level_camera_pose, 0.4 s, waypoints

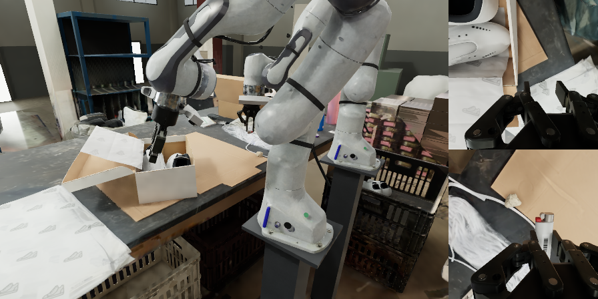R 128 412 1221, -1 100 1, -100 -1 9, 25. L -218 342 745, -33 94 -8, 24 0 -97, 42. Camera 540, 0 39 92, 100 -1 0
R532603555499600501400499509025 L446585436467594492524500403042

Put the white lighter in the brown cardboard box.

R549596594492600504402493480000
